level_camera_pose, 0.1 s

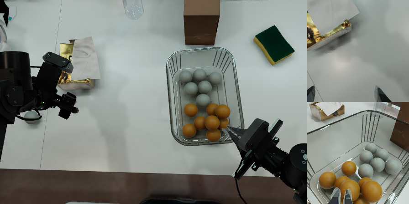R 126 710 114, -69 37 62, 66 -2 75, 6. L -292 697 204, 15 95 27, 90 -1 -44, 58. Camera 845, -8 96 26, 100 8 0
R532678278431537562566498575006 L427674301515595527590499456058

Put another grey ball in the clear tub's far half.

R533682277433543561567500574006 L412679298511596526594498466058
